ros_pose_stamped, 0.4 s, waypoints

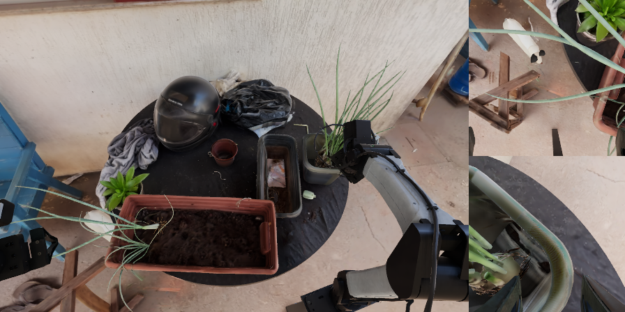R 323 -478 150, 32 -42 -85, -93 -31 -20, 43. L 274 356 310, 47 1 -88, 1 -100 -1, 98. Camera 37 -3 800, 55 -17 -82, -30 -95 0
right_pose: {position: {x: 0.3230, y: -0.4784, z: 0.1504}, orientation: {x: 0.763, y: -0.584, z: 0.265, w: 0.074}}
right_gripper: {position: 0.0426}
left_pose: {position: {x: 0.2740, y: 0.3564, z: 0.3101}, orientation: {x: -0.971, y: -0.004, z: -0.241, w: 0.004}}
left_gripper: {position: 0.0982}

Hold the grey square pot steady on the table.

right_pose: {position: {x: 0.3274, y: -0.4855, z: 0.1273}, orientation: {x: 0.772, y: -0.579, z: 0.249, w: 0.079}}
right_gripper: {position: 0.0424}
left_pose: {position: {x: 0.2740, y: 0.3563, z: 0.3102}, orientation: {x: -0.971, y: -0.003, z: -0.241, w: 0.003}}
